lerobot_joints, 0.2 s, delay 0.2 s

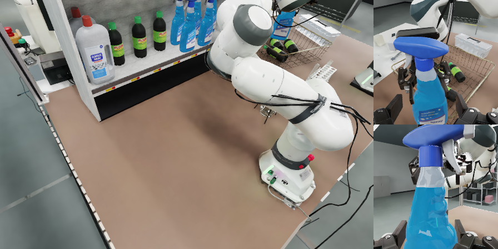R joints 19 45 6 -72 76 72 -118, 469 -18 381, -70 71 0, 71 70 0, 75. L joints 42 70 -109 -127 102 137 -46, 438 23 449, 45 -74 -51, -85 -52 0, 80. Camera -58 1145 768, 47 -47 -75, -63 -77 9
{"right_j1.pos": 19.3, "right_j2.pos": 44.5, "right_j3.pos": 6.3, "right_j4.pos": -71.6, "right_j5.pos": 76.3, "right_j6.pos": 72.3, "right_j7.pos": -118.2, "right_grip.pos": 85, "left_j1.pos": 42.3, "left_j2.pos": 70.4, "left_j3.pos": -108.6, "left_j4.pos": -127.0, "left_j5.pos": 102.3, "left_j6.pos": 136.6, "left_j7.pos": -46.3, "left_grip.pos": 91}

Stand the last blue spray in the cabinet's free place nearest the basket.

{"right_j1.pos": 19.3, "right_j2.pos": 44.5, "right_j3.pos": 6.3, "right_j4.pos": -71.6, "right_j5.pos": 76.3, "right_j6.pos": 72.3, "right_j7.pos": -118.2, "right_grip.pos": 40, "left_j1.pos": 34.8, "left_j2.pos": 72.5, "left_j3.pos": -102.6, "left_j4.pos": -119.5, "left_j5.pos": 103.0, "left_j6.pos": 138.9, "left_j7.pos": -41.7, "left_grip.pos": 91}
